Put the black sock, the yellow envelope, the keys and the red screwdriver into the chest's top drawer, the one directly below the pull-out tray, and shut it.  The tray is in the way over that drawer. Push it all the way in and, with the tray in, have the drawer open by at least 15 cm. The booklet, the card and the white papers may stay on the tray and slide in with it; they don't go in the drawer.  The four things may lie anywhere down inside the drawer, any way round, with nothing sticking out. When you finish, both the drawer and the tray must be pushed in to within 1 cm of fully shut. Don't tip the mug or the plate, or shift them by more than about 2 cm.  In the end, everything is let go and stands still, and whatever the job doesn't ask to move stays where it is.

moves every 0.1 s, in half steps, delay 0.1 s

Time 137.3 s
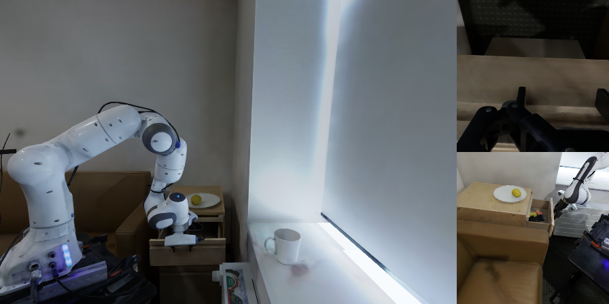C508 R445667521498593536400501492077e435513454

R494518683522504504500
R497522668519504505500
R497526652517504505500
R500528622513506506500
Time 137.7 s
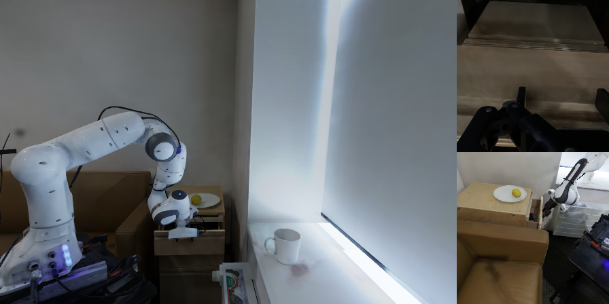C508 R443666547498589545400502491077e433520461

R502528598511506506500
R504528576507506507500
R504528563503506507500
R505530556501506506500
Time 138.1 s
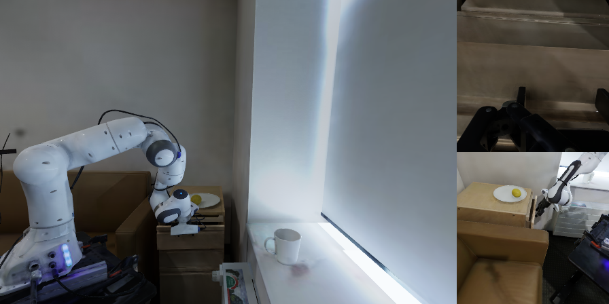C508 R442665558497587549400502491077e431525465

R505530556501506504500
R506530552501506504500
R504530547499506504500
R506530536499506504500
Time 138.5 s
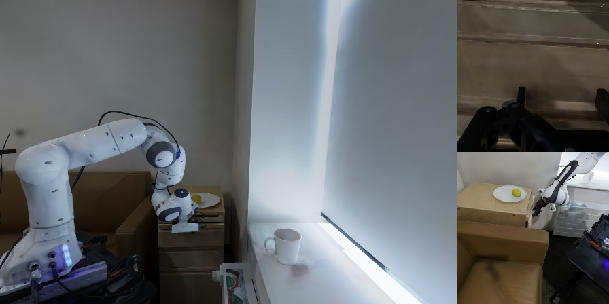C508 R442665563497587550400502491077e430526468

R506530525499506504500
R508530515499506504500
R509530510497506504500
R509530508497506504500
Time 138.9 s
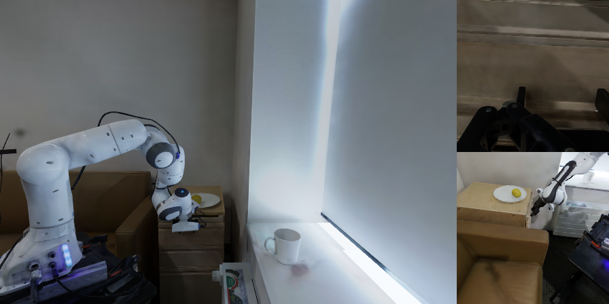C508 R441665565497586550400502491077e429527469

R509530508497506504500
R509530508497504504500
R509530508497504504500
R507528509
R507524509
R507518509
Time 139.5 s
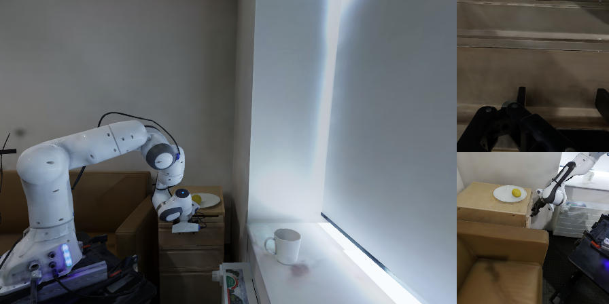C508 R441668565497587549400501492077e429528470

R509512510
R509510510
R509508508
R507506507
